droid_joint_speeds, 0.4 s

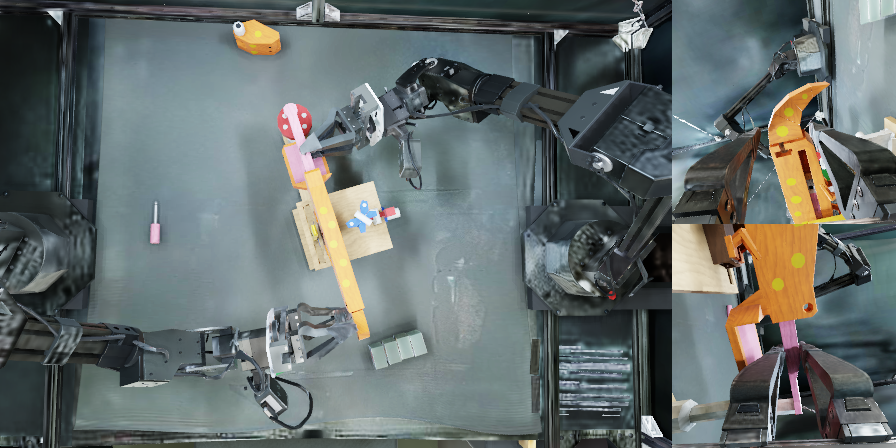R joints -43 30 18 -78 -82 -41, 152 12 167, -55 84 3, 13 6 99, 13. L joints -24 18 35 141 59 -56, -92 -46 178, 15 -99 -1, 21 4 -98, 48. Camera 10 10 846, 5 -6 -100, 1 -100 6

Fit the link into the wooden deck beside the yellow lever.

[0.00, 0.00, 0.00, 0.00, 0.00, 0.01, 1.00, -0.06, -0.07, 0.12, -0.05, 0.06, 0.00, 0.23]
